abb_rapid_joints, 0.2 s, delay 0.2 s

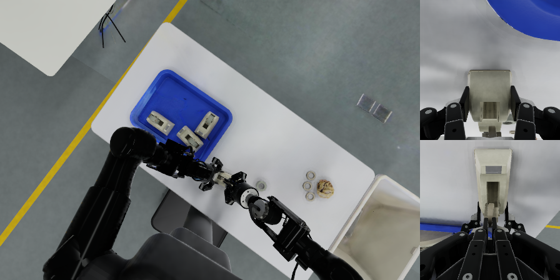R joints 61 -7 -17 79 50 -26 -13, 234 17 102, -5 42 -91, -99 -13 -1, 8. L joints -56 7 36 -71 115 3 1, 225 47 29, 7 -53 -84, 99 14 0, 50. Camera 306 148 1003, 3 2 -100, 56 -83 0
T_ROB_R: MoveAbsJ [61.5,-6.9,-17.5,78.6,49.5,-26.2,-12.8], vmax, fine, tool0;
T_ROB_R: g_MoveTo 7.8;
T_ROB_L: MoveAbsJ [-56.2,7.0,36.1,-70.8,115.3,2.9,0.5], vmax, fine, tool0;
T_ROB_L: g_MoveTo 49.5;

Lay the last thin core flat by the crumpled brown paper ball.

T_ROB_R: MoveAbsJ [61.2,-11.1,-13.3,83.7,54.8,-30.8,-7.3], vmax, fine, tool0;
T_ROB_R: g_MoveTo 0.0;
T_ROB_L: MoveAbsJ [-57.4,8.9,35.8,-74.7,115.4,1.5,2.4], vmax, fine, tool0;
T_ROB_L: g_MoveTo 65.5;
